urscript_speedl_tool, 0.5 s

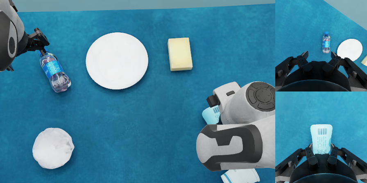R 252 961 205, -1 100 0, 93 1 38, 60. L -298 808 366, -1 100 1, 87 0 49, 85. Camera 995, 0 95 32, 100 0 0

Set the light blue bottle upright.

speedl(in_tool([0.021, 0.000, -0.030, 0.00, 0.00, 0.00]), a=5) # right
rq_move(194) # right
speedl(in_tool([0.000, 0.000, 0.000, 0.00, 0.00, 0.00]), a=5) # left
rq_move(1) # left
